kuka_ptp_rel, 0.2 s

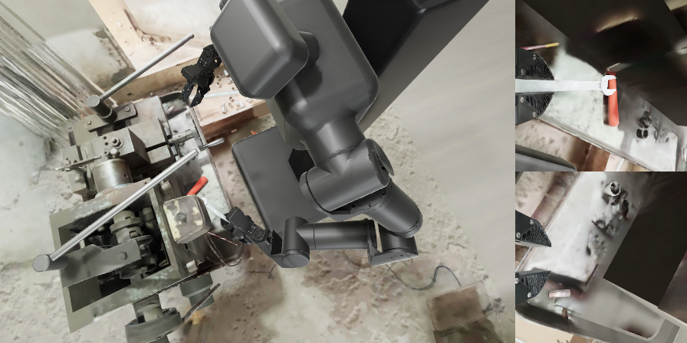R joints 49 -12 -18 -120 12 19 32, 239 -346 96, 62 16 -77, 45 -88 17, 30. L joints 34 30 -9 -117 -15 19 -37, 267 145 93, 42 -56 -72, -85 -51 -10, 16. Camera 196 272 1164, -9 -22 -97, -92 38 0

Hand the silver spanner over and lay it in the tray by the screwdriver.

R: PTP_REL {A1 -8.54, A2 1.34, A3 0.26, A4 4.46, A5 -1.92, A6 8.08, A7 -2.44}
R: GRIP(30.2)
L: PTP_REL {A1 -3.28, A2 -0.77, A3 0.57, A4 4.48, A5 0.42, A6 0.59, A7 0.36}
L: GRIP(0.0)
